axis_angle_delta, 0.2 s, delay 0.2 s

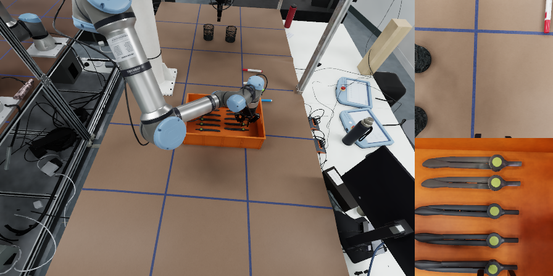R 590 -379 55, 0 0 -100, 100 1 0, 31. L 406 352 276, 0 -1 -100, -1 -100 1, 30. Camera 394 -1140 1009, -1 56 -83, 100 6 3

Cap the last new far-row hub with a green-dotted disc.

right position: -3.8 -1.4 13.8; rotation: -0.31 0.45 -0.84 0.1; gripper: 3.0
left position: 0.0 0.0 0.0
